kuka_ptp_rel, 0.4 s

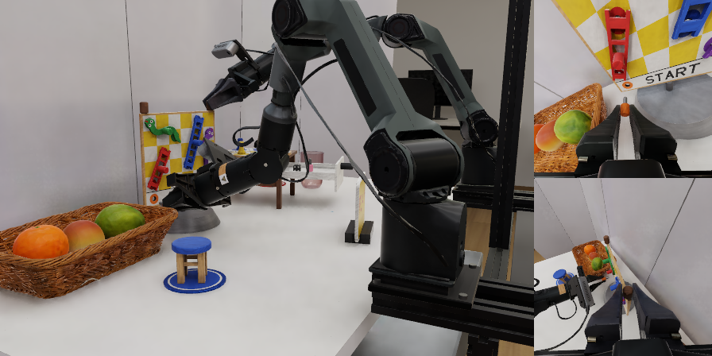R joints 19 121 -102 61 39 -78, 507 -1 253, 44 76 -48, 87 -50 1, 16. L joints -29 131 -57 -44 -50 42, 483 166 67, 91 9 -41, -9 -91 -41, 14. Camera -123 877 282, 48 -86 -18, -87 -49 0

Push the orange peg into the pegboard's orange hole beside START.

R: GRIP(0.0)
L: PTP_REL {A1 0.47, A2 0.11, A3 -1.01, A4 0.41, A5 0.72, A6 0.72}
L: GRIP(0.0)
